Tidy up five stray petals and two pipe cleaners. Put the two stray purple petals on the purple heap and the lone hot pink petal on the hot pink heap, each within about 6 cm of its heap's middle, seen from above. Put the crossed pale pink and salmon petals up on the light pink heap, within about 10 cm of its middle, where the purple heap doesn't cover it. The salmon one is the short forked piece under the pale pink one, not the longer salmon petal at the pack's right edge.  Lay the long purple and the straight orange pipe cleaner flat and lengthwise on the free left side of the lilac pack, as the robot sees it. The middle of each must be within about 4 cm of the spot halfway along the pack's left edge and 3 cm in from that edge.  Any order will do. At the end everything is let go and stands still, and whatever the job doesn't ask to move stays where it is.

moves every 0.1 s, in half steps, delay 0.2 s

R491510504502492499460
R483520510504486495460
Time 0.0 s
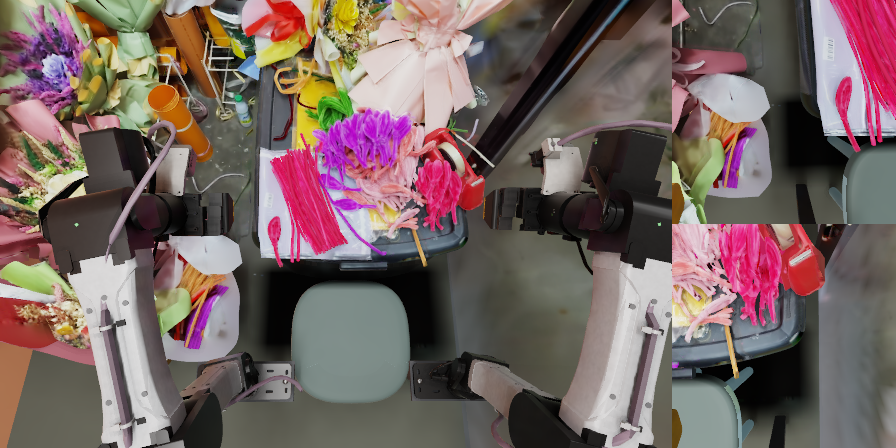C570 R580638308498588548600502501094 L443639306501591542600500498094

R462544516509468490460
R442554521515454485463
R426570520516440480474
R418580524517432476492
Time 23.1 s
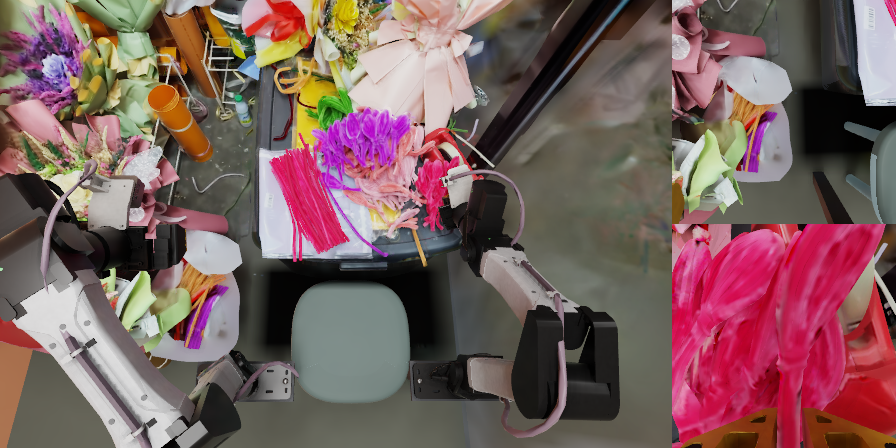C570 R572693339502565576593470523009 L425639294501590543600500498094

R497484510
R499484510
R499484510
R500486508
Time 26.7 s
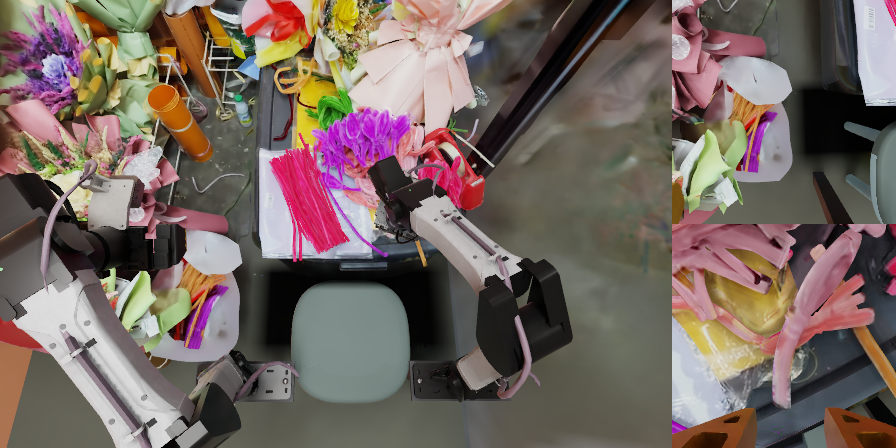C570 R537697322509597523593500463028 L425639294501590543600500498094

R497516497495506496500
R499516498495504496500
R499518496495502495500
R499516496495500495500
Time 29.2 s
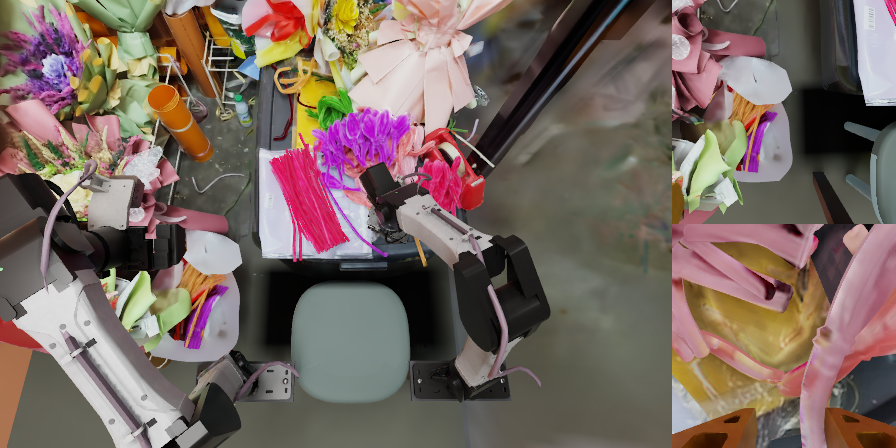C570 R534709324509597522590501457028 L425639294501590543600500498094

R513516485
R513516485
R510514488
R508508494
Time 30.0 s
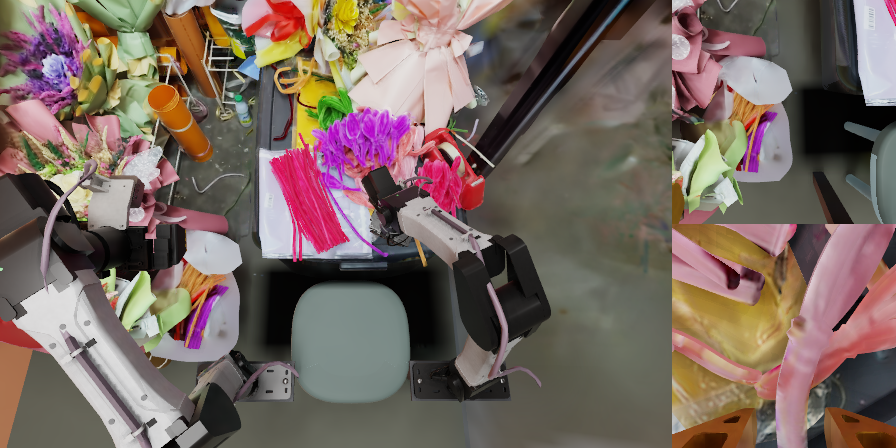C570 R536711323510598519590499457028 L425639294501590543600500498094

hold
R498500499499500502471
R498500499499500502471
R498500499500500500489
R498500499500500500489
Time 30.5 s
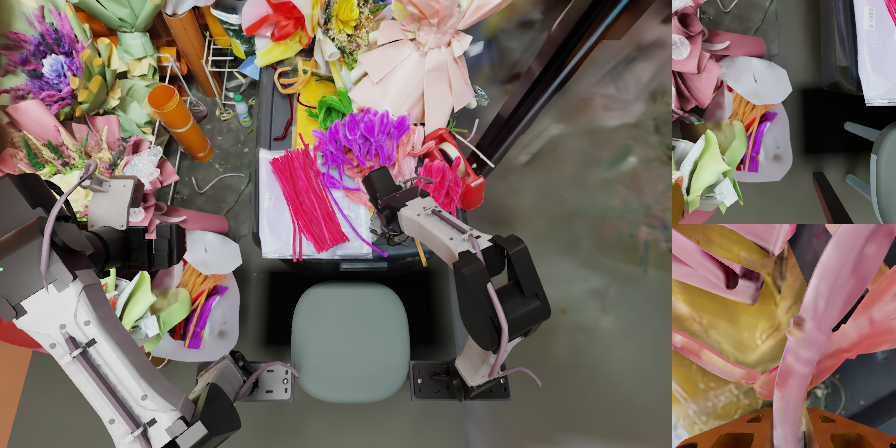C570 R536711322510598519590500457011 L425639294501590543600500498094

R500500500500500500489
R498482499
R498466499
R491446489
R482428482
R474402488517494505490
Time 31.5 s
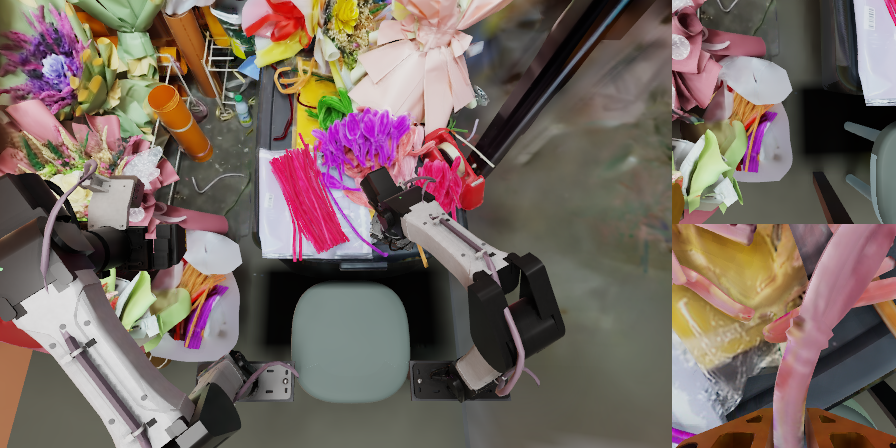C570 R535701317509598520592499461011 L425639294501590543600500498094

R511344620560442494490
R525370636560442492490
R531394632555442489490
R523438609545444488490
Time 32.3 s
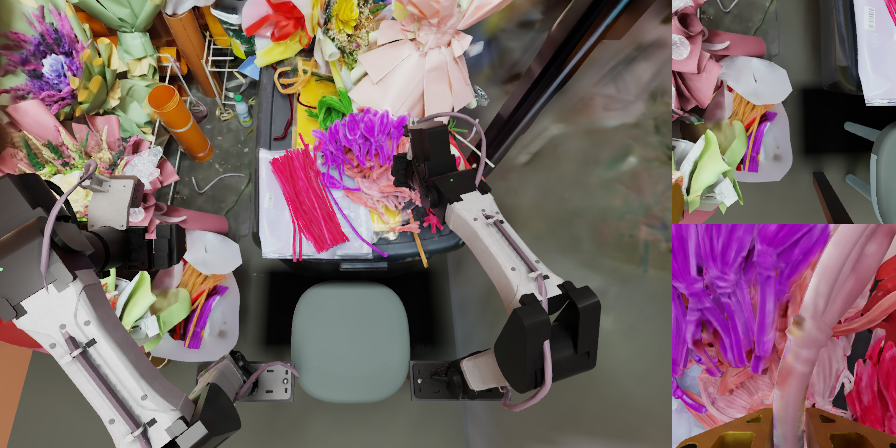C570 R541673352490572569599506508011 L425639294501590543600500498094

R492582491500474492490
R490542493499484498490
R492512498500492500490
R494498500
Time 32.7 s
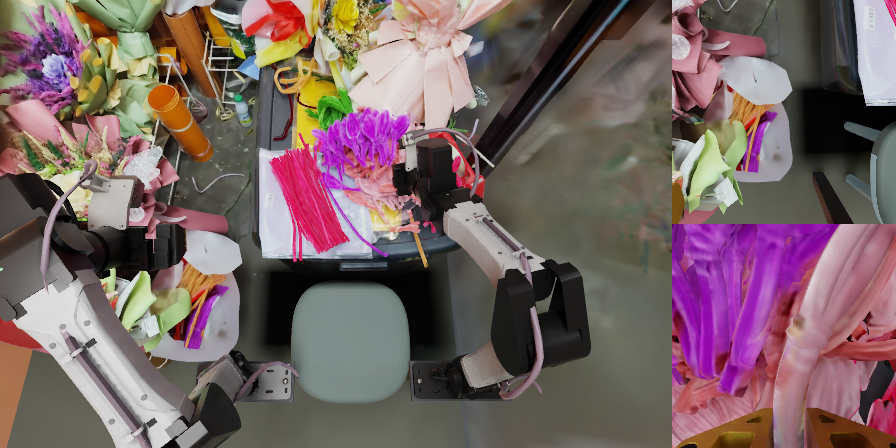C570 R541687354482568571597501524011 L425639294501590543600500498094

R494498500
R494498500
R496498501
R496498501
hold
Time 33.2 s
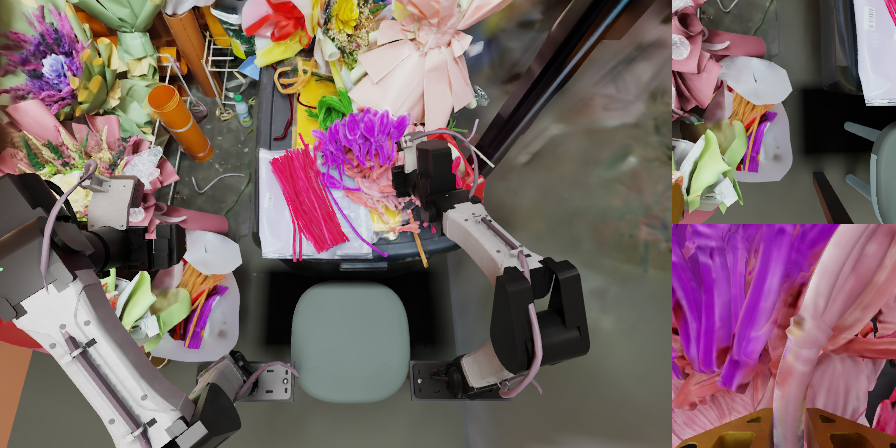C570 R541687354480568571597501526011 L425639294501590543600500498094

hold
hold
hold
R499498502500500500514
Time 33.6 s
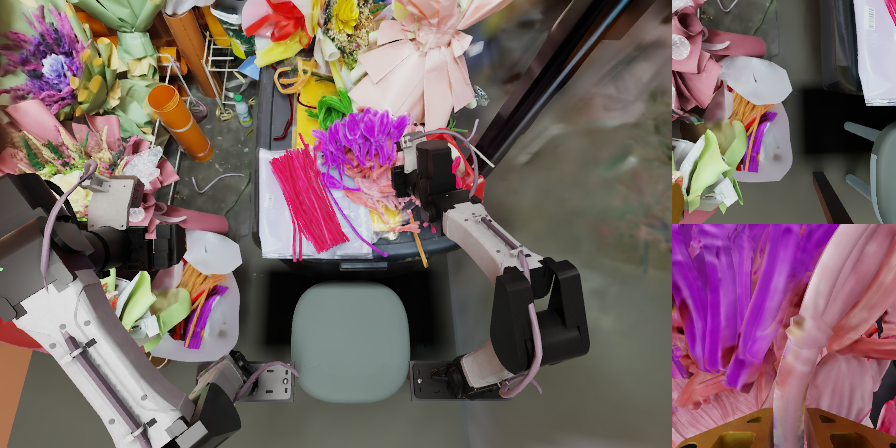C570 R540687354480568571596501527011 L425639294501590543600500498094

R499498502500500500508
R499498502500500500505
hold
hold
R499496502
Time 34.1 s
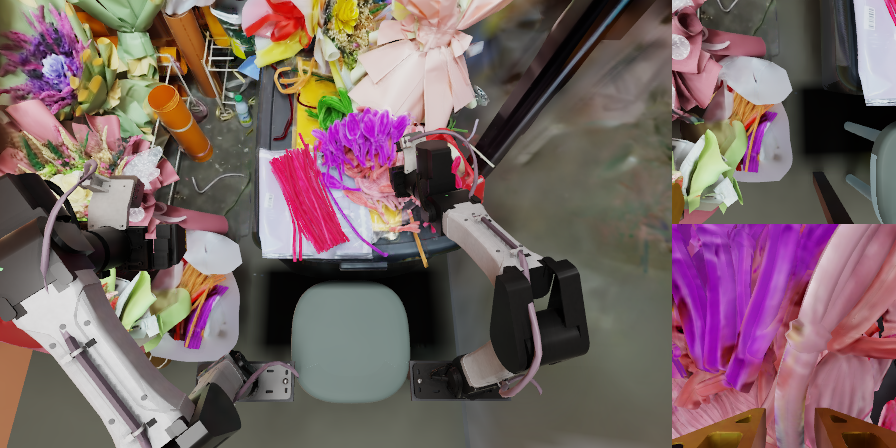C570 R540688354480568570596501527019 L425639294501590543600500498094

hold
R502482492
R504468485
R505432483504492495500
R504390487507484491500
R501366490511466482500
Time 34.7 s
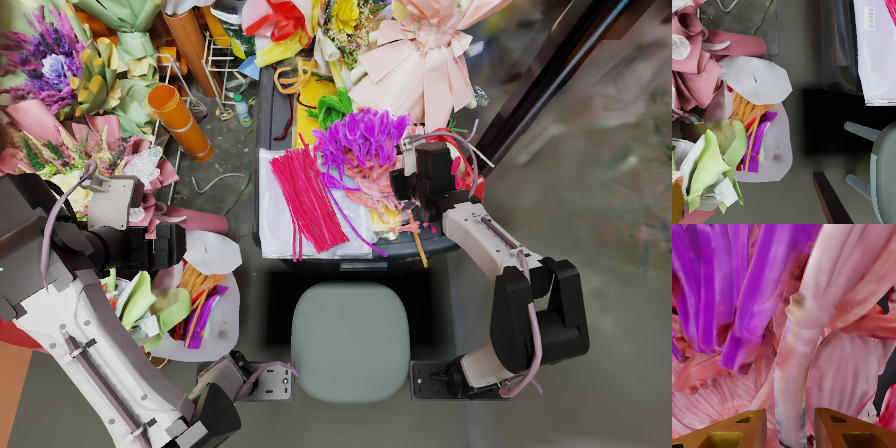C570 R541690351480572566596501527019 L425639294501590543600500498094

R501362490513450475500
R501408467510440465509
R502450451507434462509
R503490440504428457505
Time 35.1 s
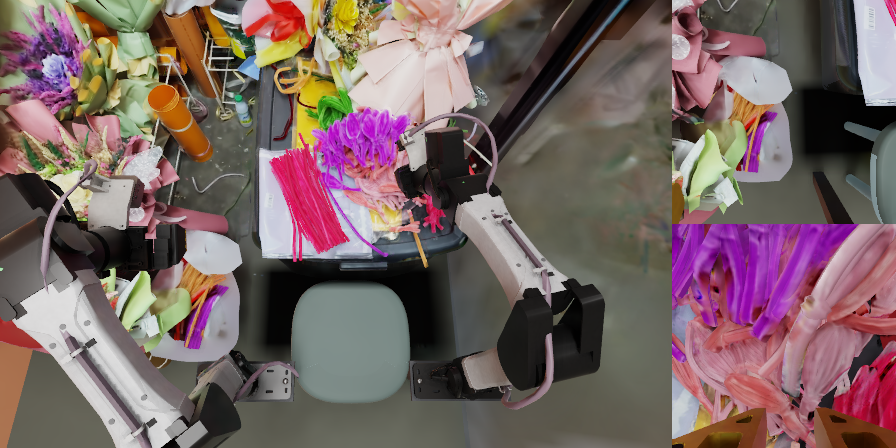C570 R542677346478578559590494543021 L425639294501590543600500498094

R502510442502424457500
R504530441501422454500
R506550435497422451500
R505562433493420450500
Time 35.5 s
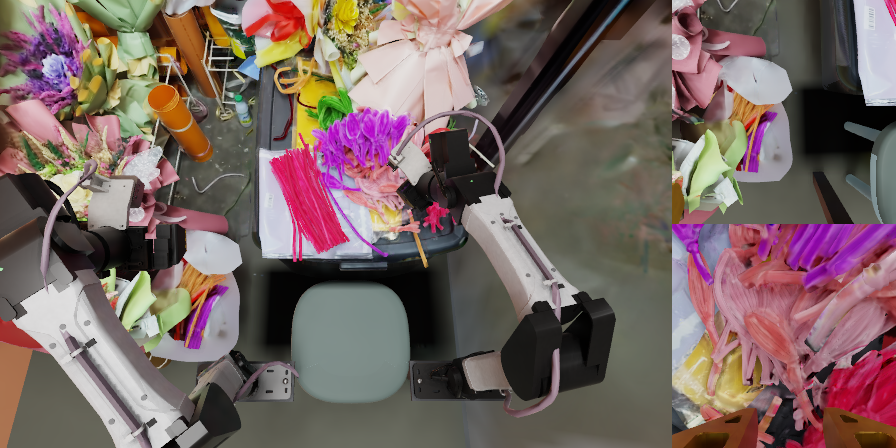C570 R543678338476585547567479571027 L425639294501590543600500498094

R507566438494420448500
R504570443492420448500
R508582444489420445500
R509584455489432451500
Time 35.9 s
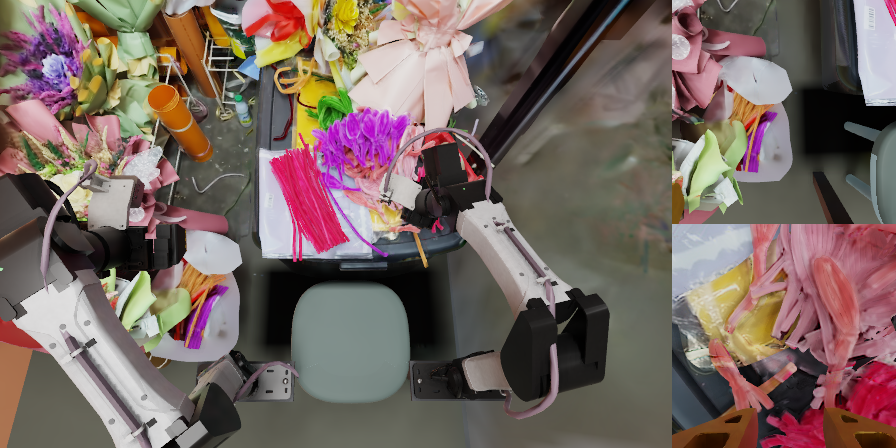C570 R544688329480592535530472591027 L425639294501590543600500498094

R510582463489444457500
R510554480496464472500
R508530486497478482500
R507514490499490489500
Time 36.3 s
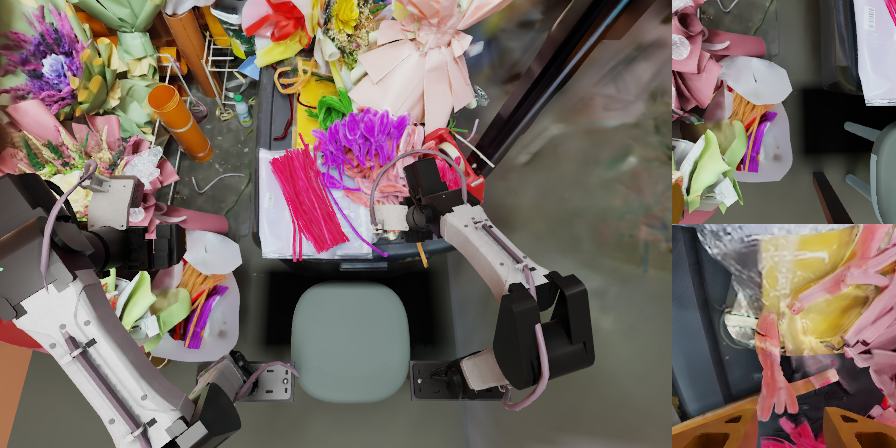C570 R544699323490596525493475596027 L425639294501590543600500498094

R503510488498494493500
R503510488498496493500
R501510488497498495500
R501510488
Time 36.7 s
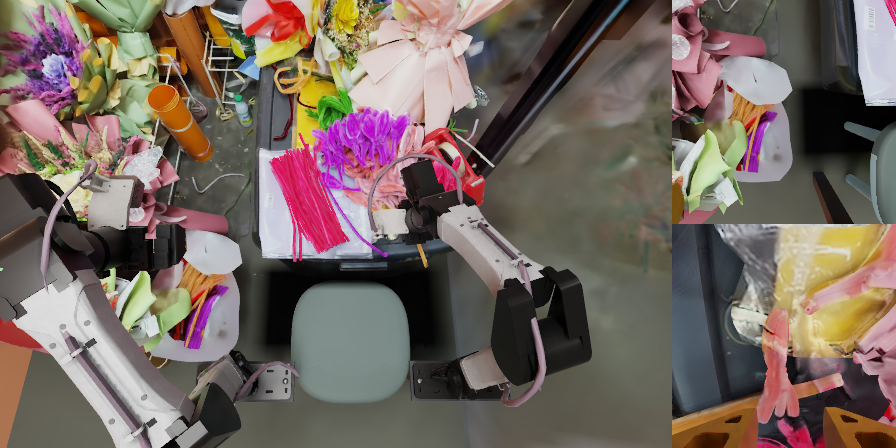C570 R545701323493597524486475596027 L425639294501590543600500498094

R502508492
R501504496
hold
hold
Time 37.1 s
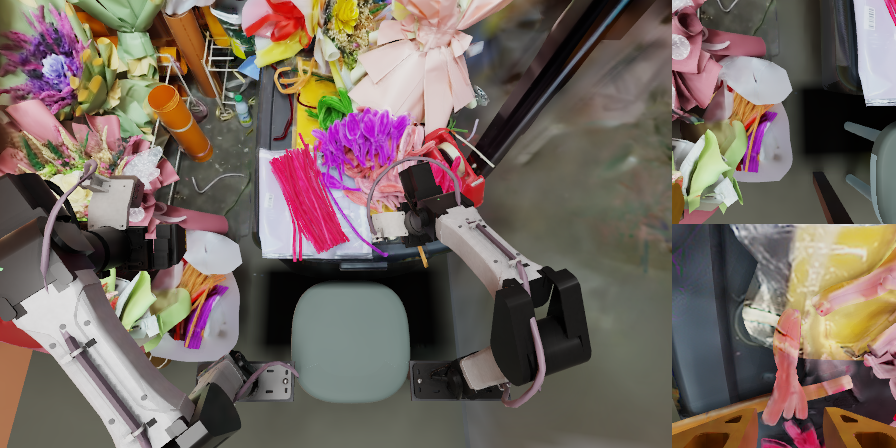C570 R545702322494597523485476596027 L425639294501590543600500498094

hold
R499516502
R500530506
R500544508500502500500
R499548510
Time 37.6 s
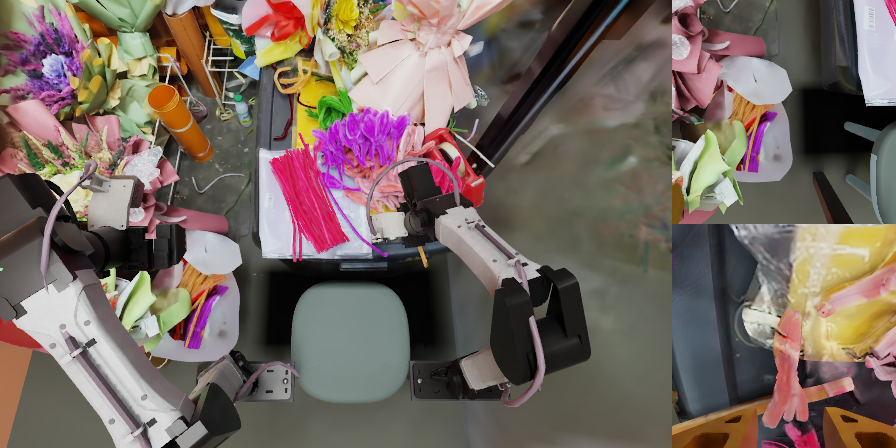C570 R545703322494597523485476596027 L425639294501590543600500498094

R502540509
R502534507
R502520507
R503512505
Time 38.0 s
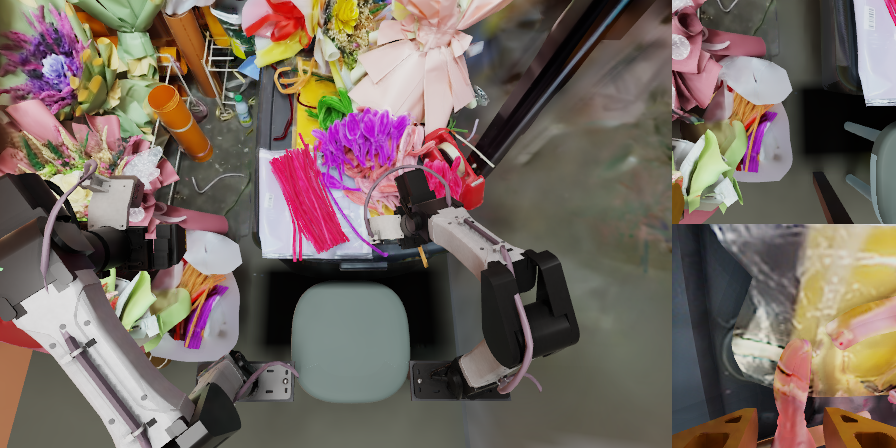C570 R544711324494597523485476596027 L425639294501590543600500498094

R503504505
R503502505
R503500503
R503500503
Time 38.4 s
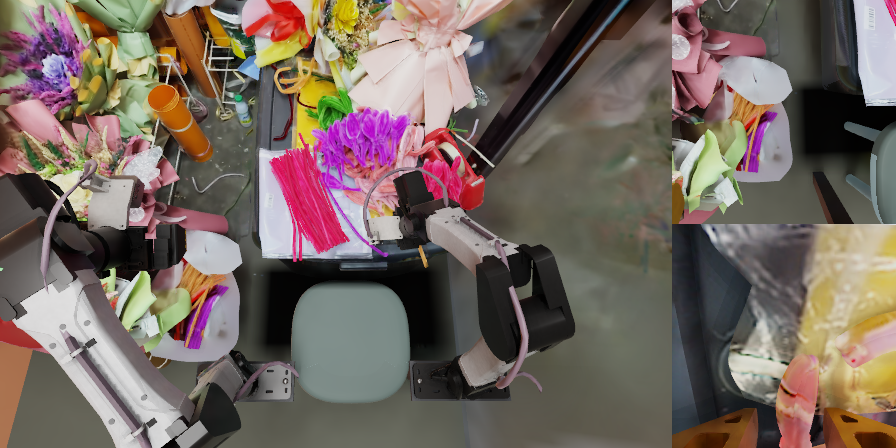C570 R544713324494597523485477596027 L425639294501590543600500498094

R503498503
R503498505
R503498505
R501498504
hold
R499498502500500500472
R499498502500500500472
R499498502500500500484
R499500502500500500484
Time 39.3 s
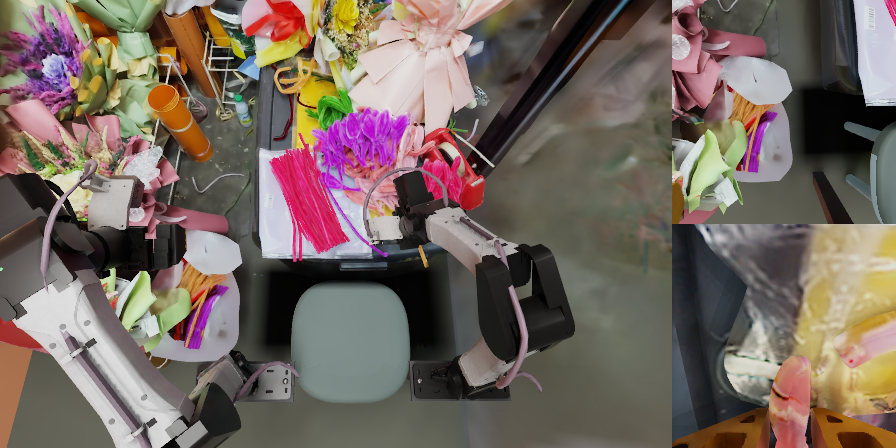C570 R544713324494597523485476596016 L425639294501590543600500498094

R499498502500500500484
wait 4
R499482502
R499466502
R498440499504500501490
R498416499512500501490
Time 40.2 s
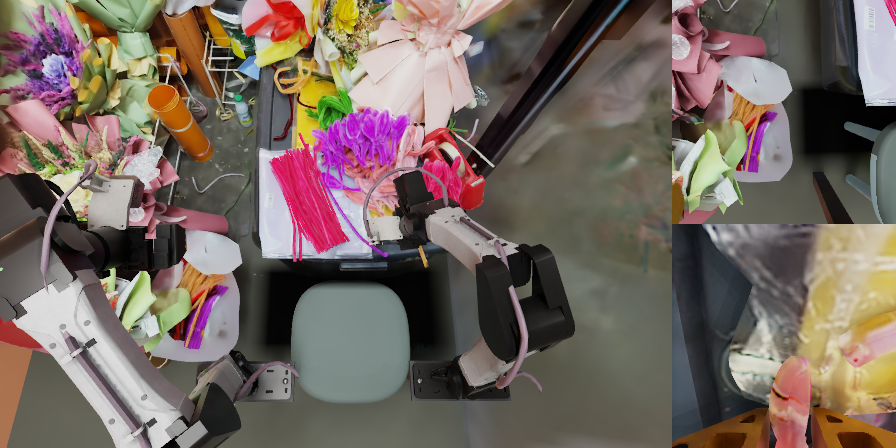C570 R545713323495598521485478596016 L425639294501590543600500498094

R480394517527500499490
R465384536538500498490
R431392559548500493490
R413402571553500490490
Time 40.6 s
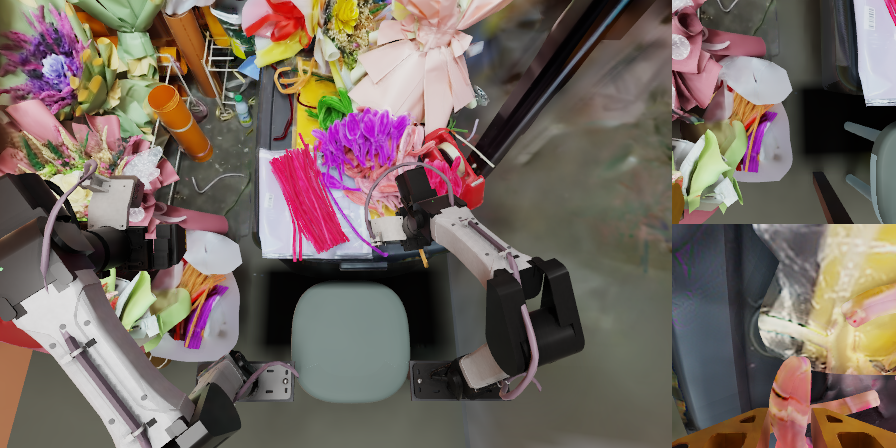C570 R545705322497597522483477596016 L425639294501590543600500498094

R409420584553502488490
R416440590551506488490
R449478577539508488490
R474500561529508487490
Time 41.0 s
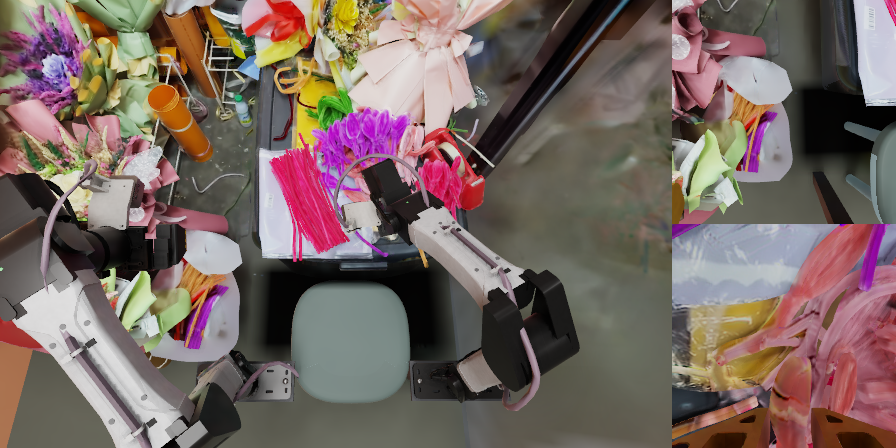C570 R529692333499588547477454586016 L425639294501590543600500498094

R507514554519508493490
R523520557514506496490
R532520549507502498490
R544522544
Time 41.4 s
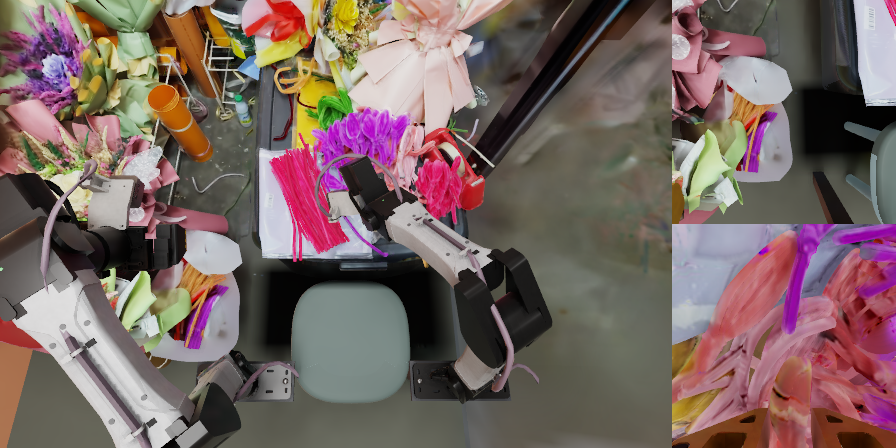C570 R524694343504581558477444580016 L425639294501590543600500498094

R527510529
R510502515
R498494508
R496494507
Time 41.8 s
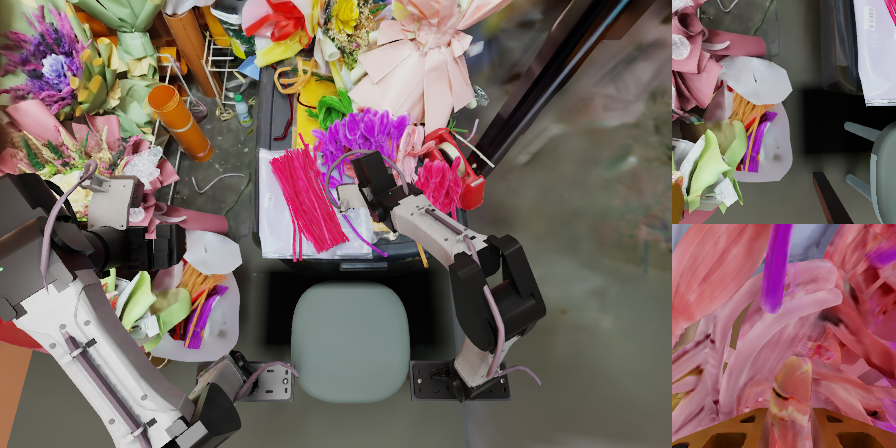C570 R530698349507580559478444580016 L425639294501590543600500498094

R498494508
R498494506
R498494506
R499496504
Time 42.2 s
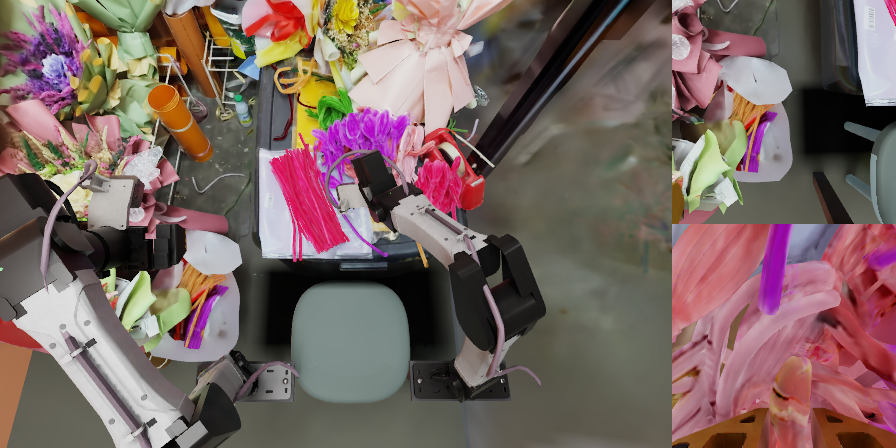C570 R530698349507580559477443579016 L425639294501590543600500498094

R499496504
R499496502
R499496502
R499496502
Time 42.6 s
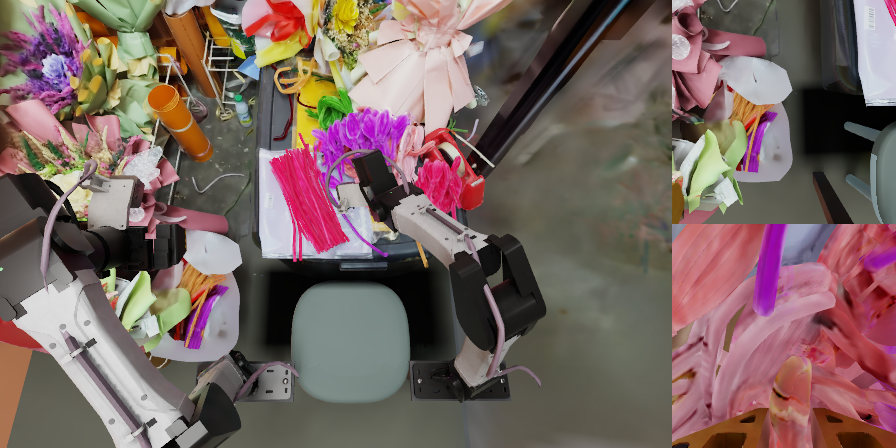C570 R529698349506580559477443579016 L425639294501590543600500498094

hold
hold
hold
hold
hold
R499496502
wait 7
R500496500502500501514
R500498500502500501506
hold
hold
R503500497
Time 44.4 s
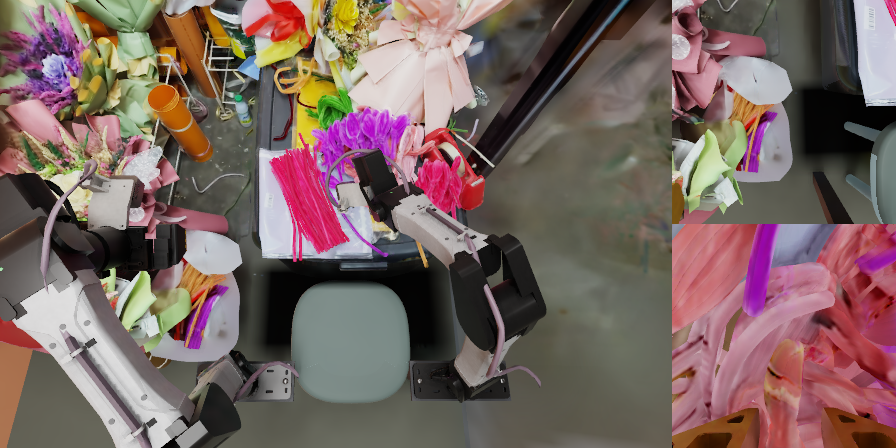C570 R529698350505580560477442578024 L425639294501590543600500498094

R503500497
hold
R501486490
R501472484
R500448479
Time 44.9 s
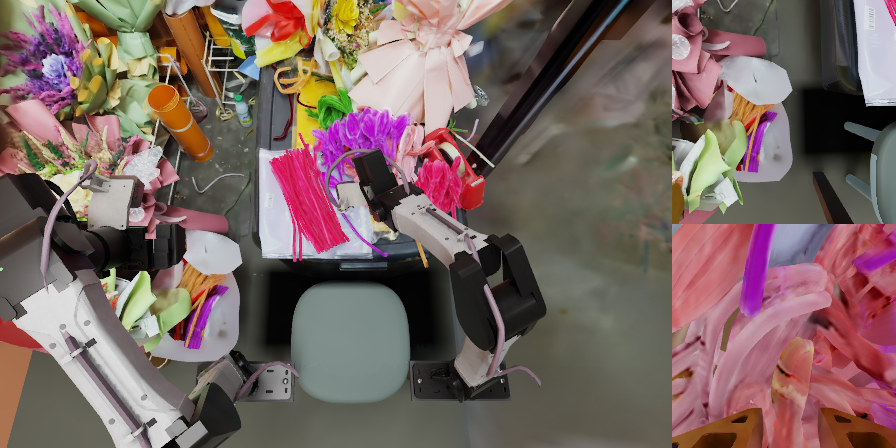C570 R529698350505580560477442578022 L425639294501590543600500498094

R497424482
R504430478502518515500
R513444470501536527500
R526472453497554539500
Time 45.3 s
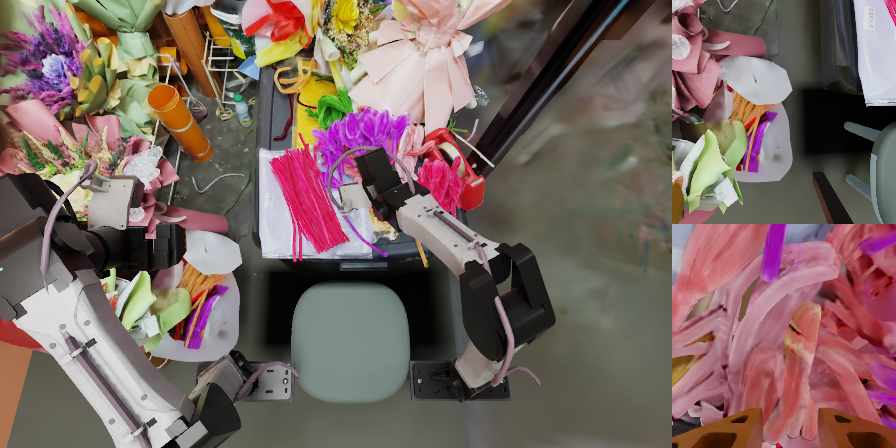C570 R531692346506582557477445580022 L425639294501590543600500498094

R531492444495564546500
R542512433490572549500
R547530424486574550500
R545538423485576552500
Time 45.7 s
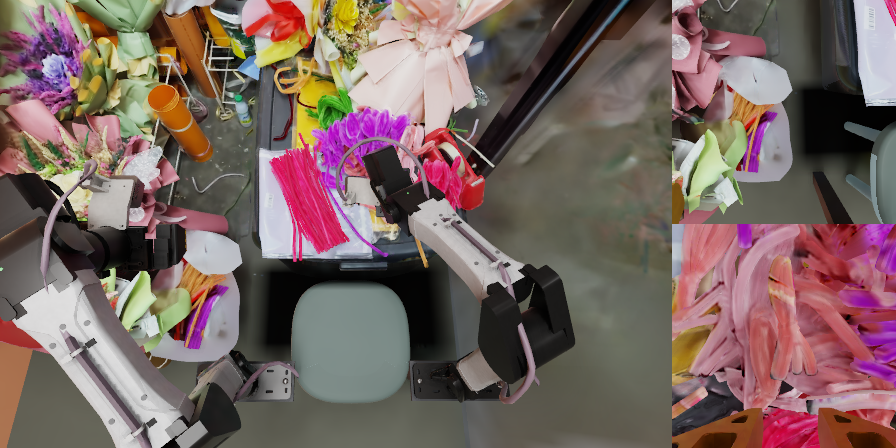C570 R535686340506583556505444583022 L425639294501590543600500498094

R543538423485576554500
R543538423485576554500
R541538422483574553500
R539542424483574553500
